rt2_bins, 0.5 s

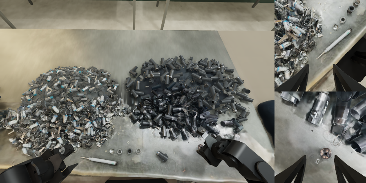R 390 -296 39, 15 13 -98, 62 -78 -1, 52. L 353 239 124, 28 -32 -91, -77 -64 0, 45. Camera 361 13 646, 46 -3 -89, -1 -100 2

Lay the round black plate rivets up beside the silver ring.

0 127 128 128 127 128 128 124 129 128 128 128 127 129 138
